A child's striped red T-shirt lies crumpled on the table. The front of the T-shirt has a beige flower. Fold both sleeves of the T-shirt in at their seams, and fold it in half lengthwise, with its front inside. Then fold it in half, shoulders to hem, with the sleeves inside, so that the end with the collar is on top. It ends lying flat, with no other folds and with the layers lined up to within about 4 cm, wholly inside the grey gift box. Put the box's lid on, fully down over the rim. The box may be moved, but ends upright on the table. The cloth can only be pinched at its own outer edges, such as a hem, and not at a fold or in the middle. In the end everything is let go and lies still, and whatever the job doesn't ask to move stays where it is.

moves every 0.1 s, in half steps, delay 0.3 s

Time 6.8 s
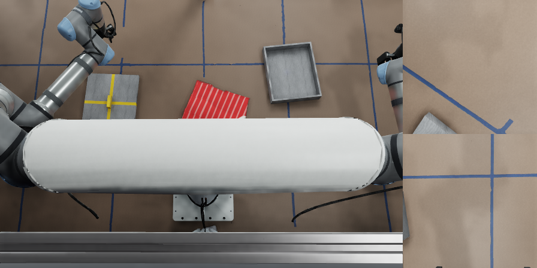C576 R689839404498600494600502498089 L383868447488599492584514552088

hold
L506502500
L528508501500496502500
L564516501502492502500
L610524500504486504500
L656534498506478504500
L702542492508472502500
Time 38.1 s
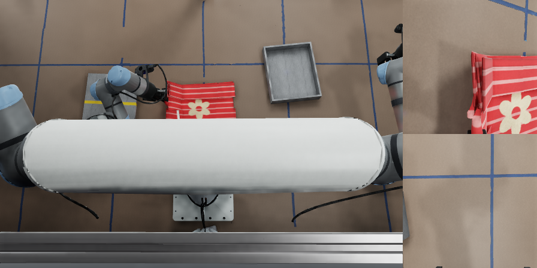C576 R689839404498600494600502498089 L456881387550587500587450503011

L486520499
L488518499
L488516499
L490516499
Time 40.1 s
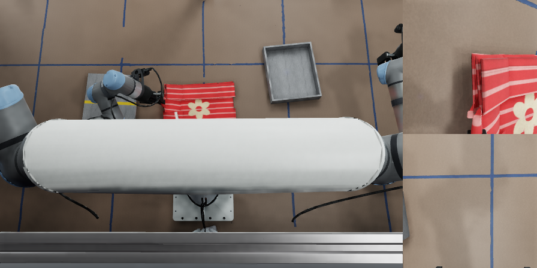C576 R689839404498600494600502498089 L452887386553585500585447503011

L492508500
L494506500
L494506500
L494506500
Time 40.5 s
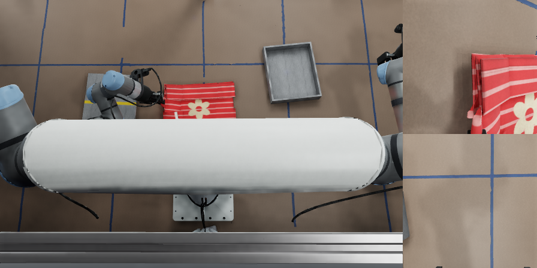C576 R689839404498600494600502498089 L452888386554584500584446503011

L494506500
R492502504 L494506500
R471510520498498496500 L494506500
R436524539498498492500 L494506500
R391542564495496486500 L496506502
R340560582495494482500 L496506500
R285580595497492480500 L496504500
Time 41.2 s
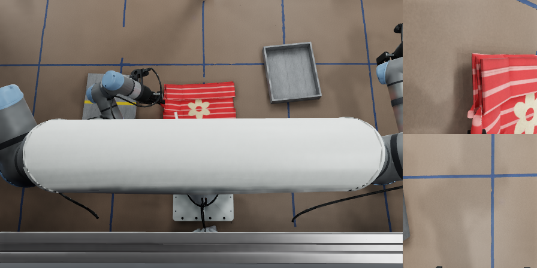C576 R688839404498600494600502498089 L452888386554584500584446503011

R318568575499494484500 L496504500
R273582572501492486500 L496504500
R227596560503492488500 L496504500
R272580544503494490500 L496504500
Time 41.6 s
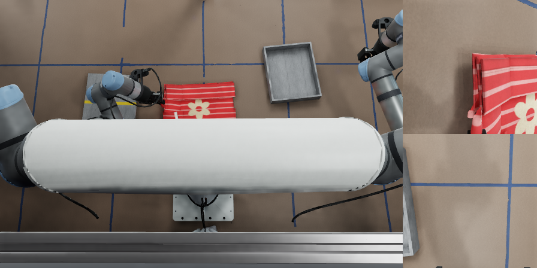C576 R672845413505600492600495500089 L452888386554584500584446503011

R219594528506494492500 L496504500
R288570513504496496500 L496504500
R231584494506494498500 L496504500
R291564491506496500500 L496504500
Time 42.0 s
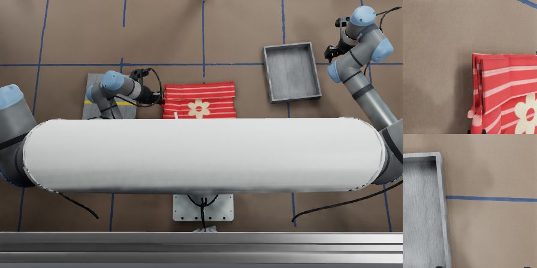C576 R643855421511599493599489503089 L452888386554584500584446503011

R230578468508496502500 L496504502
R290560469506498504500 L498504502
R233570442506498506500
R295552450504498506500
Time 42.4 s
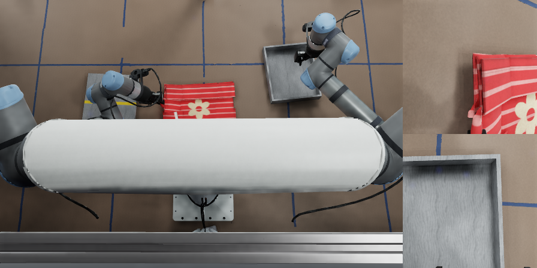C576 R615865422513599495599488505089 L451888386554584500584446503011

R244560421505500510500
R304544434504500508500
R265548406505500512500
R246546385503502516500
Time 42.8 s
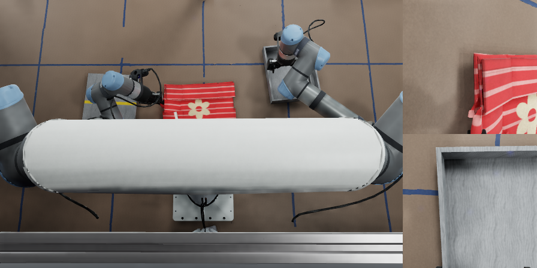C576 R586873417511599498599489506089 L451889387554584500584446503011

R295536402503502512500
R294530392501502514500
R321522397501504512500
R353516413501502512500
